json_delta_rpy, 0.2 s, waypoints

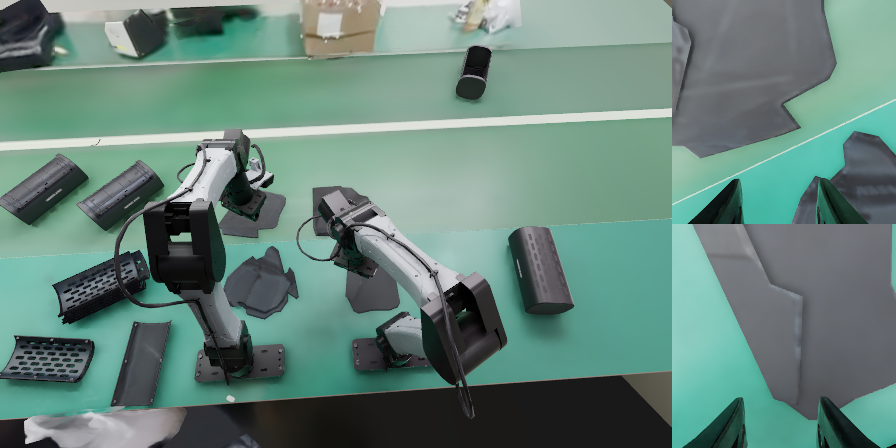R 185 -103 97, 13 -8 -99, -48 -88 1, 37. L 348 164 101, 6 2 -100, -49 -87 -4, 38. Camera -155 -34 854, 52 -3 -85, -6 -100 0

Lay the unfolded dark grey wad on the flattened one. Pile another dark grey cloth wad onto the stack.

{"right": {"position": {"x": 0.2, "y": 0.0, "z": 0.0}, "rotation": {"roll": 0.0, "pitch": -0.1, "yaw": 0.0}, "grip": 0.39}, "left": {"position": {"x": 47.6, "y": 11.5, "z": -8.1}, "rotation": {"roll": -2.4, "pitch": -1.4, "yaw": 9.5}}}
